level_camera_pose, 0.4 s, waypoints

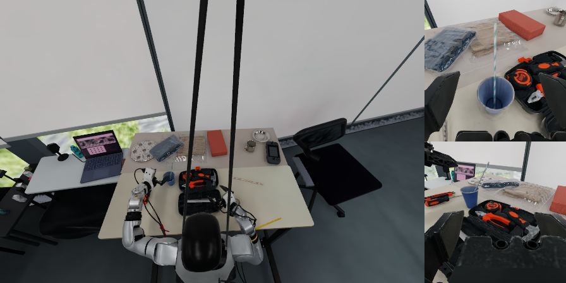R 13 830 377, -70 12 70, 71 0 71, 81. L -285 817 482, 40 34 85, 90 -1 -43, 81. Camera 994, 0 75 66, 100 0 0
R503707344430512570571500571081 L429704370540534585590499457081

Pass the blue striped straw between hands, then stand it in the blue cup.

done
